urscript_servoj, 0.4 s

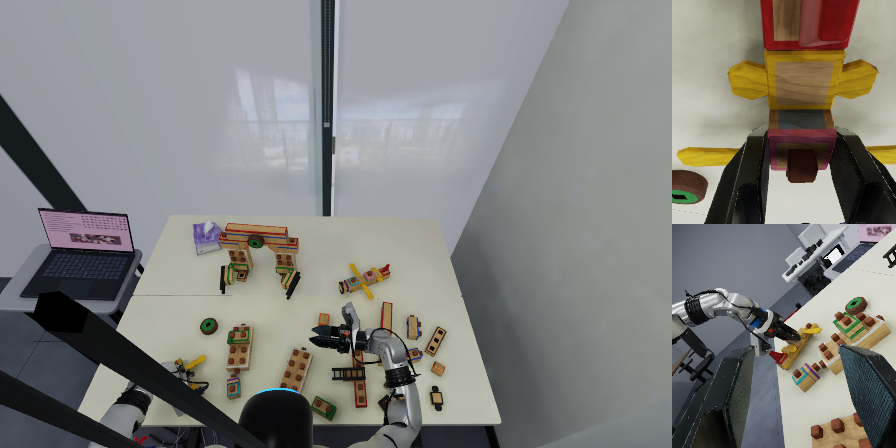R joints -44 -41 7 10 70 56 54, 300 -45 194, 14 99 2, 76 -9 -64, 49. L joints -58 98 -70 4 35 -38 -42, 244 327 38, 22 16 -96, -56 83 0, 31. Camera -62 -68 1000, 68 -4 -73, -3 -100 2
servoj([-0.7675, -0.7224, 0.1149, 0.1670, 1.2298, 0.9740, 0.9462]) # right
rq_move(102) # right
servoj([-1.0130, 1.7091, -1.2160, 0.0717, 0.6118, -0.6682, -0.7415]) # left
rq_move(158) # left

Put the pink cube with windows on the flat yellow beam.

servoj([-0.7904, -0.7642, 0.1419, 0.1457, 1.1704, 0.9546, 0.9714]) # right
rq_move(100) # right
servoj([-1.0064, 1.7083, -1.2193, 0.0605, 0.6099, -0.6432, -0.7401]) # left
rq_move(255) # left
